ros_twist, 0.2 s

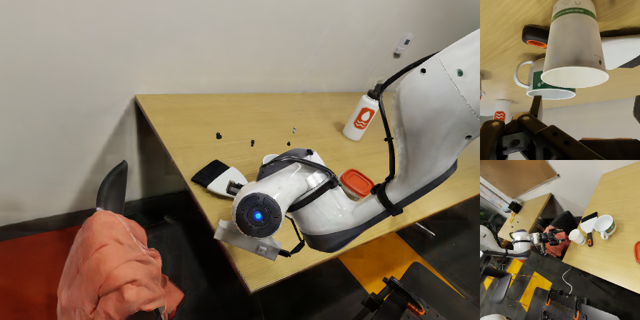R 562 58 148, 40 -70 -59, 86 50 -1, 87. Camera 278 624 683, 45 -68 -58, -67 -68 28

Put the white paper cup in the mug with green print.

twist: {linear: {x: -0.019, y: 0.052, z: -0.026}, angular: {x: 0.00, y: -0.01, z: 0.02}}
gripper: {position: 0.087}
